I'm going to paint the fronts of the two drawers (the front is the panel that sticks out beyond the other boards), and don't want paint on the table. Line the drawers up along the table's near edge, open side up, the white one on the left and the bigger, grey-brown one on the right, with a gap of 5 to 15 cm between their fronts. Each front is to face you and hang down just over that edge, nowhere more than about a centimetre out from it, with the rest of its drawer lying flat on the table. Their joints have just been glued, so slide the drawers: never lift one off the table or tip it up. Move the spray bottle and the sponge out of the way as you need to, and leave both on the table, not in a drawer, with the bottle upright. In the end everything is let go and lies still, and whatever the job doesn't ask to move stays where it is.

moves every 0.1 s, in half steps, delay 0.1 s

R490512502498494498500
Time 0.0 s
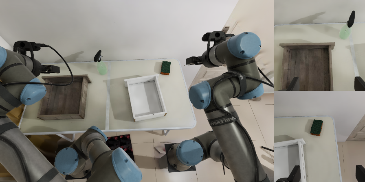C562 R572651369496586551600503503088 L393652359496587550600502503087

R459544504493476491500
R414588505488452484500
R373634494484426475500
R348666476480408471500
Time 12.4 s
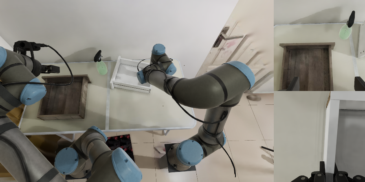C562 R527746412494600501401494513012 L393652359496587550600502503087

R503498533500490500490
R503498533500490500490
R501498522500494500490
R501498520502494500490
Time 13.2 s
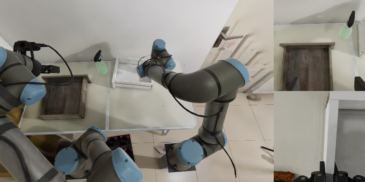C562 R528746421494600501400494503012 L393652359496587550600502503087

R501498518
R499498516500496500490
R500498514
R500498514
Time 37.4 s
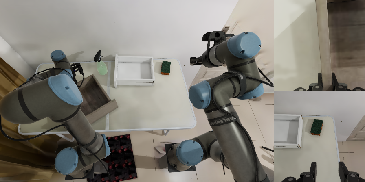C562 R572651369496586551600503504039 L389746395503600496547495412014

L523498506500518502490
L524500504500518502490
L524500502500518502490
L530500501500522500490
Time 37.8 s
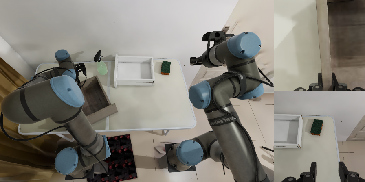C562 R572651369496586551600503504039 L394746396502600495536495407014

L526498500500518500490
L527498498500518500490
L529498496500518500490
L531498497502520500490
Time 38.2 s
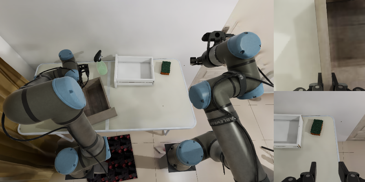C562 R572651369496586551600503504039 L399746395502600495525495403014

L529498496502518500490
L527498496502518500490
L530498492500518500490
L531498493500518500490
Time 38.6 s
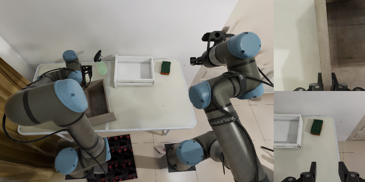C562 R572651369496586551600503504039 L404746394501600495514495401015

L532498491500518500490
L521498493500512500490
L518498489500510500490
L517498484502508502490
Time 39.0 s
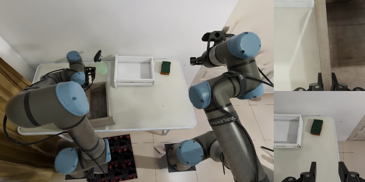C562 R572651369496586551600503504039 L409746393501600495506495400014

L522498477502512502490
L520498477502510500490
L520498477502510500490
L519500481502508500490
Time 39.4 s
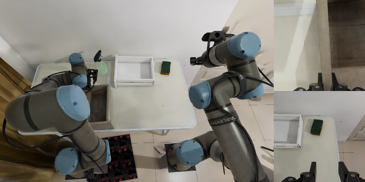C562 R572651369496586551600503504039 L412746388500600496499496400014

L516500478
L510500475504498501490
L511500469504496499490
L500500500500500500490
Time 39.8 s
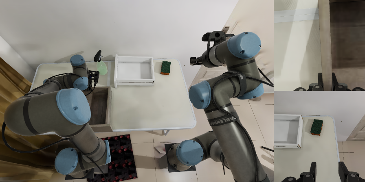C562 R572651369496586551600503504039 L414746386500600497497497400014

L500500500
L493498521
L498490502506500501480
L500480498506500501484
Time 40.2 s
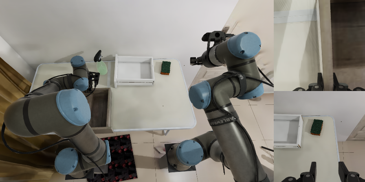C562 R572651369496586551600503504039 L415747383500600493498493400016

L496480514508500501484
L496484515506500501484
L496496512
L498494510
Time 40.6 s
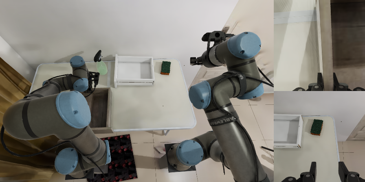C562 R572651369496586551600503504039 L415745383500600495498495400016

L498492510
L498492510
L496488510506500501490
L496484510510500502490
L502484500512498502490
L506490489510496502490
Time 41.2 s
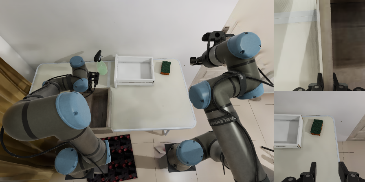C562 R572651369496586551600503504039 L415744383500600498498498400015

L509494483508494501490
L515498482506490501490
L522496487508486499490
L528498486508484499490
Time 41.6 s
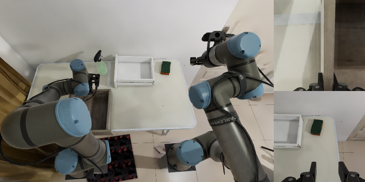C562 R572651369496586551600503504039 L417744380499600503504503400014

L520498491506490499490
L521498495
L522498499
L533498499
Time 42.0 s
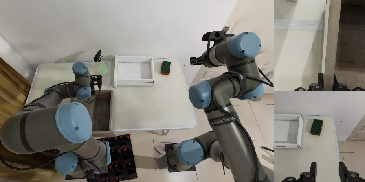C562 R572651369496586551600503504039 L422744378500600505508505400014

L531498499
L533498499
L530498501
L532498501
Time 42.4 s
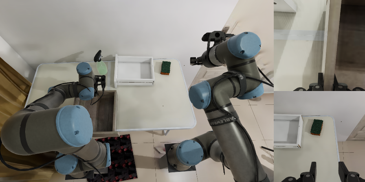C562 R572651369496586551600503504039 L428744378500600505508505400014

L530498503500498502490
L532498503
L532498503
L532498503
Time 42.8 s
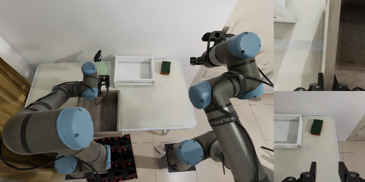C562 R572651369496586551600503504039 L434744378499600505509505401014

L532498503
L532498505
L532498503
L532500503
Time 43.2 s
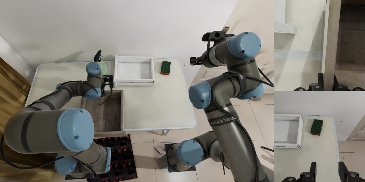C562 R572651369496586551600503504039 L439744378499600505509505401014

L530500503
L532498505
L532498505
L534498503
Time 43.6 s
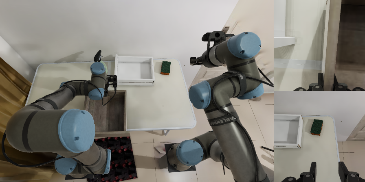C562 R572651369496586551600503504039 L445744378499600505509505401014

L530498503
L532498505
L532498505
L534498503
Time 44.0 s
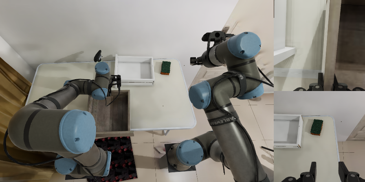C562 R572651369496586551600503504039 L451744378499600505509505401014

L532498503
L532498503
L532498505
L532498503
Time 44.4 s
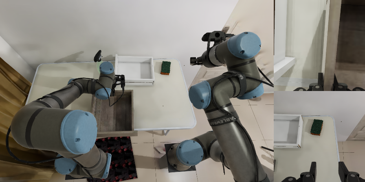C562 R572651369496586551600503504039 L457744379499600505509505401014

L532498505
L532498503
L532498505
L532500503
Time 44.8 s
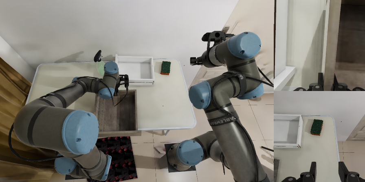C562 R572651369496586551600503504039 L463744379499600505509505401014

L532498505
L532498503
L534498503
L534500503
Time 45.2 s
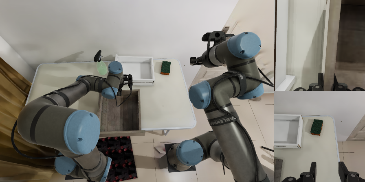C562 R572651369496586551600503504039 L469744379499600505509505401014

L532498505
L532498505
L532498505
L534498503
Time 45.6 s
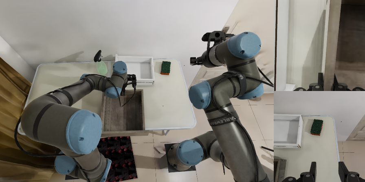C562 R572651369496586551600503504039 L475744379499600505509505401014

L532498503
L534498503
L532498505
L534498505
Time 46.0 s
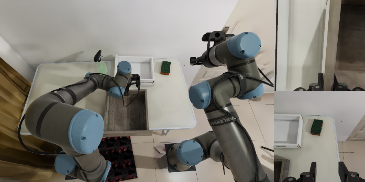C562 R572651369496586551600503504039 L480744379499600505509505401014

L532498505
L534500503
L532500505
L534500503
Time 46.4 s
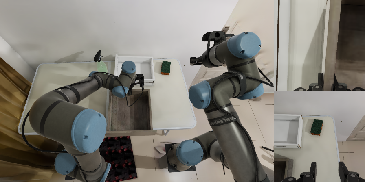C562 R572651369496586551600503504039 L486744380499600505509505401014

L532498505
L534498503
L532498505
L534498505
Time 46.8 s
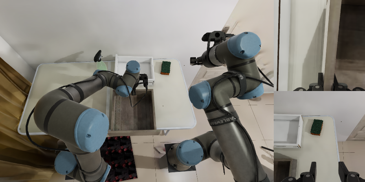C562 R572651369496586551600503504039 L492744380499600505509505401014

L532498505
L534498505
L534500505
L534500505
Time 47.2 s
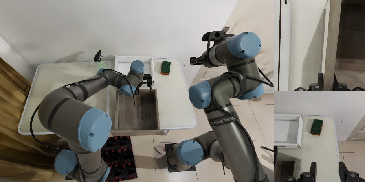C562 R572651369496586551600503504039 L498744381499600505509505401014

L532498505
L532498505
L534498505
L534500505
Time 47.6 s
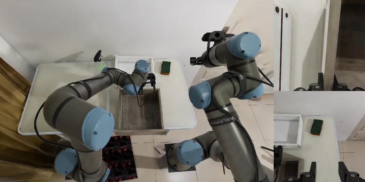C562 R572651369496586551600503504039 L504744381499600505509505401014

L534498505
L532498505
L534498505
L534500505
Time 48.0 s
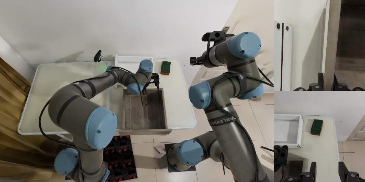C562 R572651369496586551600503504039 L510744381499600505509505401014

L533500507
L531498507
L533498507
L534498505
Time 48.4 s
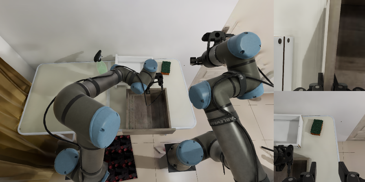C562 R572651369496586551600503504039 L515744382499600505509505401014

L534500505
L531498507
L533498507
L533498507
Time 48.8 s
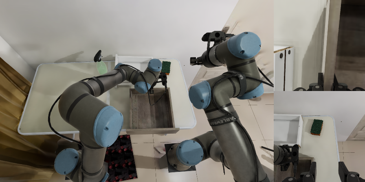C562 R572651369496586551600503504039 L521744383499600505509505401014

L534500505
L533500507
L533498507
L533498507
